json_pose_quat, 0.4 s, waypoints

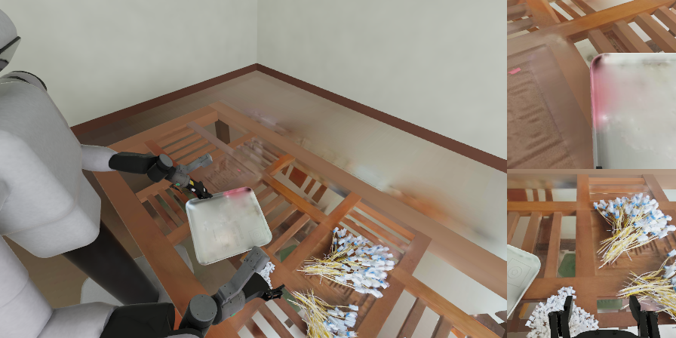R 476 -313 125, 79 23 -56, 29 -96 2, 70. L 404 142 23, 58 -9 -81, -10 -99 3, 2. Camera 326 -536 821, 28 66 -70, 92 -39 0
{"right": {"position": [0.476, -0.313, 0.125], "rotation": [0.059, -0.874, -0.136, -0.463], "gripper": 0.070}, "left": {"position": [0.404, 0.142, 0.023], "rotation": [0.032, 0.950, -0.044, 0.309], "gripper": 0.002}}

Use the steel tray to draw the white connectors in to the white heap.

{"left": {"position": [0.404, 0.152, 0.014], "rotation": [0.046, 0.949, -0.037, 0.310], "gripper": 0.000}}
